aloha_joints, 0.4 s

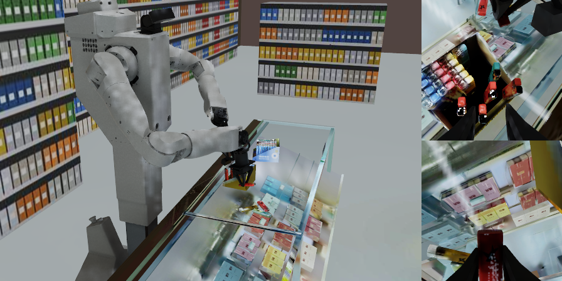R joints -55 -31 84 96 39 -1 79, 518 -8 75, 13 -1 -99, 39 92 4, 23. L joints 29 72 -71 -126 62 22 -10, 407 146 126, 47 -56 -69, -73 -69 7, 29. Camera 962 -1655 891, -32 88 -34, 94 34 0
[0.514, 1.251, -1.246, -2.194, 1.084, 0.379, -0.178, 0.32, -0.955, -0.545, 1.459, 1.682, 0.687, -0.011, 1.381, 0.25]

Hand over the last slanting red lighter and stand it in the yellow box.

[0.634, 1.210, -1.207, -2.087, 1.131, 0.479, 0.177, 0.34, -1.037, -0.592, 1.593, 1.861, 0.897, -0.012, 1.398, 0.20]
